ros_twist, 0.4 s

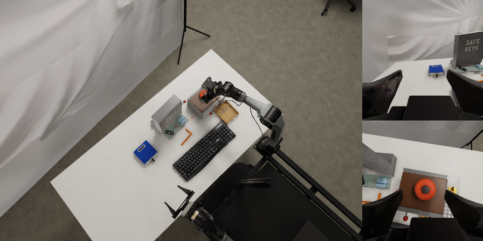R 484 -227 178, 45 7 -89, 15 -99 -1, 91. L 187 326 225, 99 14 -9, 13 -98 -15, 100. Camera 189 252 1434, 21 -19 -96, -68 -73 -1

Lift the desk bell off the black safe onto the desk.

right_twist: {linear: {x: 0.012, y: -0.006, z: -0.054}, angular: {x: -0.01, y: 0.00, z: 0.00}}
right_gripper: {position: 0.087}
left_twist: {linear: {x: 0.000, y: 0.000, z: 0.000}, angular: {x: 0.00, y: 0.00, z: 0.00}}
left_gripper: {position: 0.100}
